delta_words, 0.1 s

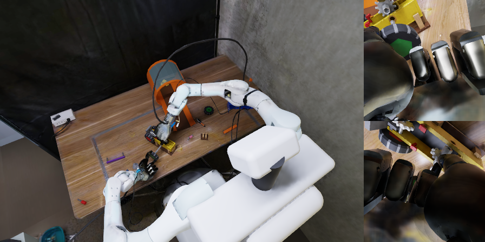R -100 1149 625, 10 99 5, 72 -11 69, 0, tips 41 -153 235, 40 -158 235, 32 -137 143, 51 -142 133, 63 -143 118. L -164 1178 528, 55 -1 83, 29 94 -18, 69, tips -50 128 237, -52 211 237, -17 148 143, 1 156 132, 19 160 122. Camera 1249, 0 83 55, 100 0 0

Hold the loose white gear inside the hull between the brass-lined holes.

R down 3 tipaway 0t500500500i500500500 L right 0 tipaway 0 close 42t500499500i500500500l500500500
